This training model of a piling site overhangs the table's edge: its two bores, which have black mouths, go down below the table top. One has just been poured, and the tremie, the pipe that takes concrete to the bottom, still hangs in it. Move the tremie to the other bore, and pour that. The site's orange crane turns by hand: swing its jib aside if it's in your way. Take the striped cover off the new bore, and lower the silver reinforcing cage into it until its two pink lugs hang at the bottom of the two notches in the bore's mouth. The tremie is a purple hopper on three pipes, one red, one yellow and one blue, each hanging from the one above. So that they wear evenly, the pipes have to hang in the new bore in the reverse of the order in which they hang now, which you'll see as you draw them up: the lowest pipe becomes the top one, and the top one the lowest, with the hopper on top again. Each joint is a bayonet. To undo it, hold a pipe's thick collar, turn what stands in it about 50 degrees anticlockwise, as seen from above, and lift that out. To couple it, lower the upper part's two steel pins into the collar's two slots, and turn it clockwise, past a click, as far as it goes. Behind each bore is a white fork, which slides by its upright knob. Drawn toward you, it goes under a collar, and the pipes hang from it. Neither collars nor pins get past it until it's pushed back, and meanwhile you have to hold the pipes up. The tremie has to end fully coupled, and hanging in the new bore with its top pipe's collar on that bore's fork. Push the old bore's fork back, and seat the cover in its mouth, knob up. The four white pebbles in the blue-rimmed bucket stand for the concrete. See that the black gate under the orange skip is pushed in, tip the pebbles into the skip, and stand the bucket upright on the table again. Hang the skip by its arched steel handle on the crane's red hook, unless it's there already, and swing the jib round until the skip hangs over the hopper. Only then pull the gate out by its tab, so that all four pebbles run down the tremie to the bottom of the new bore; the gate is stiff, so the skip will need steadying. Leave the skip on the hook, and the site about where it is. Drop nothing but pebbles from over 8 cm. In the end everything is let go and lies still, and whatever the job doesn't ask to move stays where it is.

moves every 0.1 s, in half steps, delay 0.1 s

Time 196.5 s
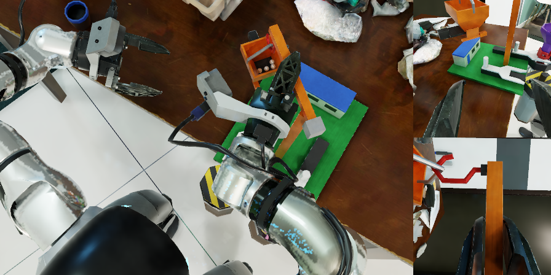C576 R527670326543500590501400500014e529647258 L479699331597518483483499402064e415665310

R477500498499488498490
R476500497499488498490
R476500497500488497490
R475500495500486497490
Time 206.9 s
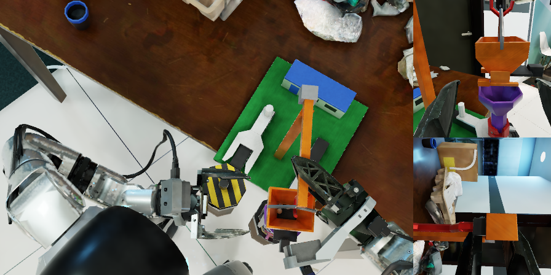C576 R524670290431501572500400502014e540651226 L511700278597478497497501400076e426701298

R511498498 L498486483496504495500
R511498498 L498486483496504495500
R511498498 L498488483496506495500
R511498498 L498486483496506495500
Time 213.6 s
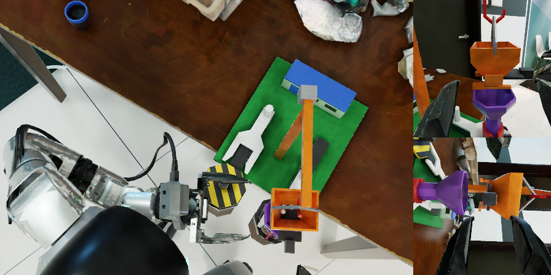C576 R530703255469499595498400498036e533659204 L511698276597476495495500400076e426701298

R496506493495502507500
R495506494497502505500
R495508494495502504500
R495506494495502504500 L526492499
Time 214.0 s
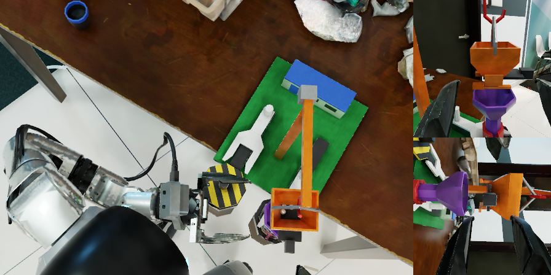C576 R530703255469499595499400498036e533659204 L511698276597476495495500400076e427702298

R495506494495502504500 L550486496
R493506492497502505500 L570484498
R493506492497502505500 L571488502
R493506492497502505500 L562496504498498507500
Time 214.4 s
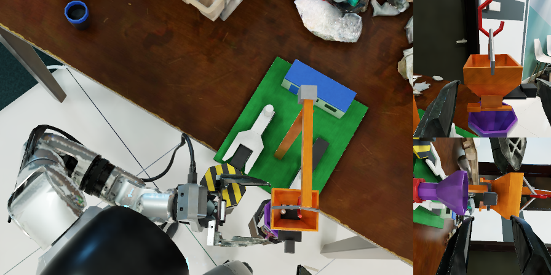C576 R530703255469499595498400498036e533659204 L520694274596473493493501400076e434704299

R493506492497502505500 L552500508500498506500
R493506492497502505500 L529504509
R493506492497502505500 L515506508
R487506519495502507500 L505506509500498503460
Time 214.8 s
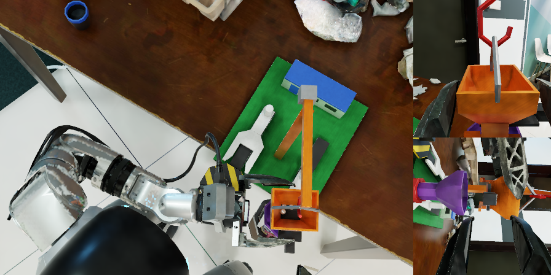C576 R530703255469499595498400498036e533659204 L527693274597475494493501400076e441705299

R481504543495502507500 L504506507500498503460
R482502553 L502502506498498501460
R487498549 L504502507498498501460
R492500528 L504504507500498503460
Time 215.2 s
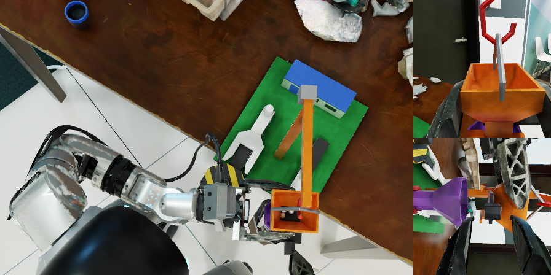C576 R528703261469500595500400499036e534659205 L527693274597475494494501400060e441705299

R495500512 L502504506500498503460
R497500503498502501464 L502502506
R498500501498500501464 L502502506
R498500501500500503479 L502502506
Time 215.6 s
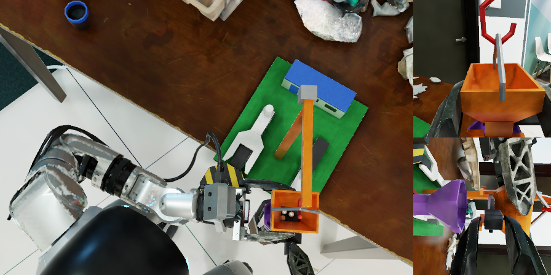C576 R527703264470500595500400500019e534659206 L527693274597475494494500400060e441705299

R497500500500500503485 L502502506
R497500500500500503485e496504493 L502502506
R499500498500502503485 L502502506
L502502506
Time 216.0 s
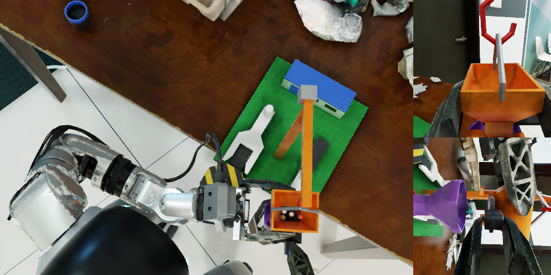C576 R527703264470499595501400499016e534659206 L527693274597476494494500400060e441705299

L502502506
L501502504
L501502504
R497502487 L501502504
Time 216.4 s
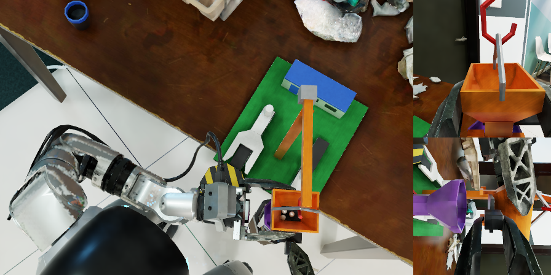C576 R527703264470499595501400500016e534660205 L527693274597476494494500400060e441705299

R495502476 L503502503
R495500464 L501502504
R496500461 L502502506
R496500461 L501502507
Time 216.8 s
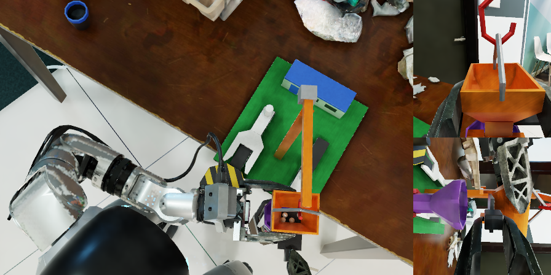C576 R527703261471499596501400500016e533659204 L527693273597476493493500400060e442705299

R496502461 L501502507
R496502474 L501502507
R498500486 L501502507
R499500493 L502502506
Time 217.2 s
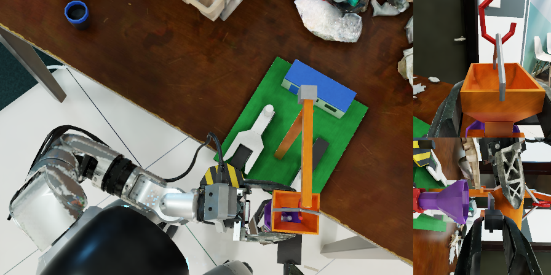C576 R527703256471499596501400500016e532658202 L527693273597476493493500400060e442705299

R498500494 L501502507
R498500494 L501502507
R498500494 L501502507
R499500493 L501502507
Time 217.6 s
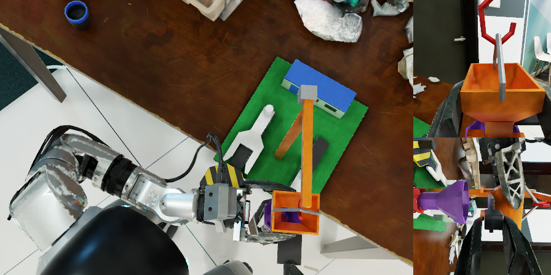C576 R527703256471499596501400500016e532658202 L527693273597476493493500400060e442705299

R499500493 L501502507
R498502494 L501502507
R499500496 L502502509
R499500496 L502502509
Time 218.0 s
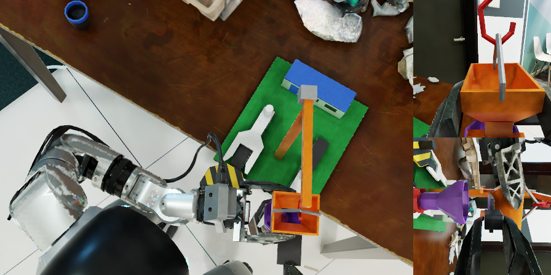C576 R526703256471499596501400500016e532658202 L527693273597476493492500400060e442705299

R499500496 L502502509
R499500496 L502502509
R499500496 L502502509
R499502496 L502502509
R499502496 L502502509
R499500496 L502502509
L502502509
L502502509
L501502510
L501502510
L501502510
L501502510
L501502510
L502502511
L502502511
R499502498500500500525 L501502510
R499502498500500500525 L501502510
R500502500497500500520 L502502509
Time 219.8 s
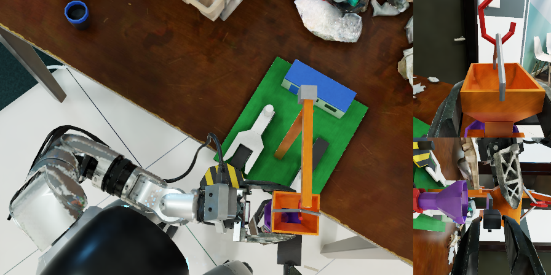C576 R526702255471499596501400499028e531658202 L527693274597476493493500400060e442705299

R500504500
R500504500
R498504501
R498504501
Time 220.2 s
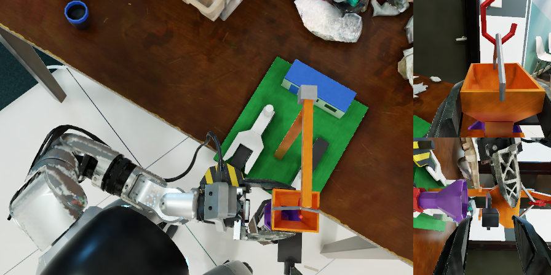C576 R527702255471499596501400499039e531658202 L527693274597476494494500400060e442705299

R498504501
R498504501
R507504475500502500500 L500502500500500500518
R518504447500506500500 L500502500500500500518
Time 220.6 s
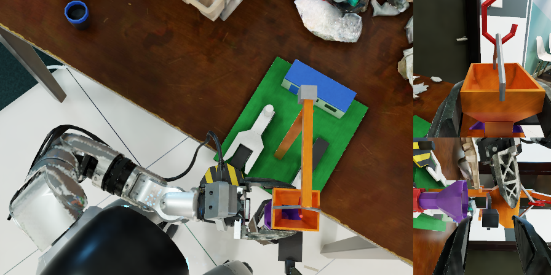C576 R526702255471499596501400499039e531658202 L528693275597476494494500400060e442705299

R523506438497526500500 L500502500500500500515
R521506448497544500500
R512504471497536500500 L476504500
R508502491500520500500 L452508502
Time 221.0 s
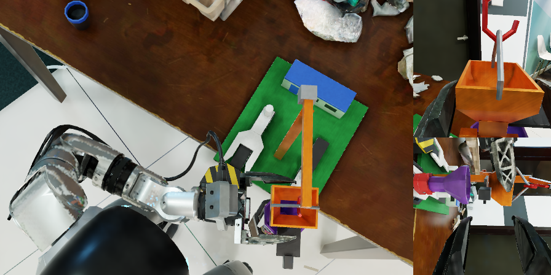C576 R529702245485499599501400499039e529657200 L528694275597477495495500400076e440705299

R503502497498506501500 L431510499500510497500
R502504499 L424504495499520493500
R502506499 L431502494498528494500
R502506499 L440500492495534494500
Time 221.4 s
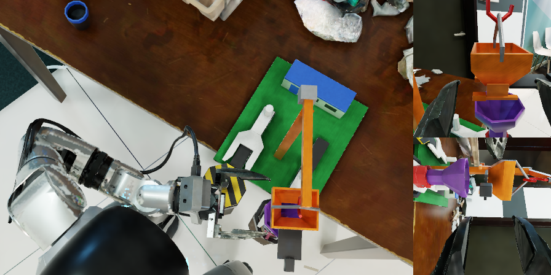C576 R530702244490499599500400498039e528656199 L517698276597478489489502401076e432702301

R502506499 L464500495495522497500
R502506499 L483498496495510497500
R502506499 L496496495
R502506499
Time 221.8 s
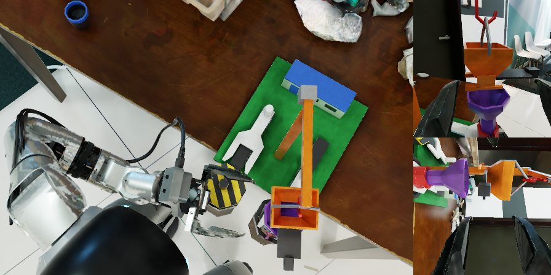C576 R530702244489498599500400498039e528656199 L511698276595476479478500402076e428698304

R502506499
R502506499 L497498497
R500504500 L497498497
hold
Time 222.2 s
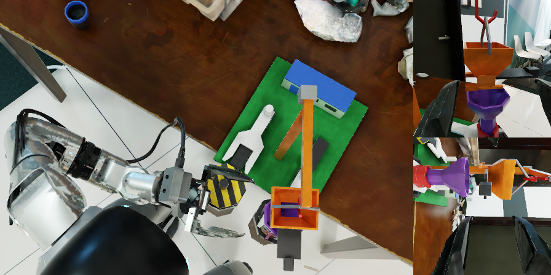C576 R530702244490499599500400499039e528656199 L511698276595476478478500402076e428698303

hold
hold
hold
hold
hold
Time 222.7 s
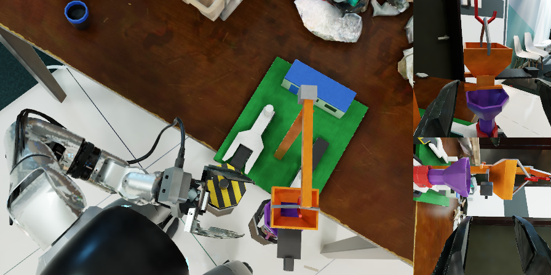C576 R530703244490499600501400499039e528656199 L511698276594475478478500403076e428698303

hold
hold
hold
hold
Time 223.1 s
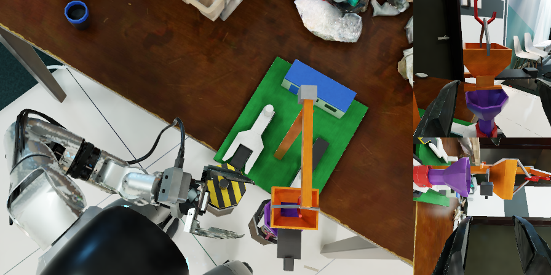C576 R530703244490499600501400499039e528656199 L511698275594475478478500403076e428698303

hold
hold
hold
hold
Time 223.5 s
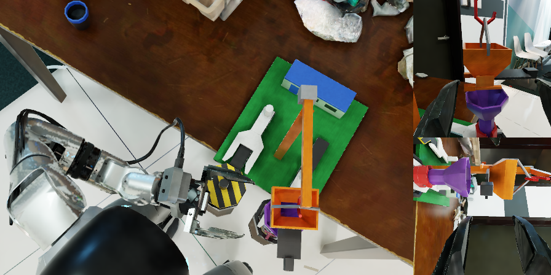C576 R530703244490499600501400499039e528656199 L511698275594475478478499403076e428698303

hold
hold
hold
hold
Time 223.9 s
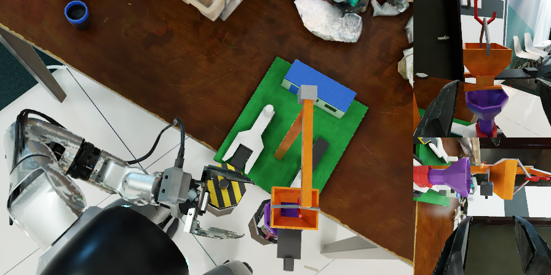C576 R530703244490499600501400499039e528656199 L511698275594475478478499403076e428698303

done
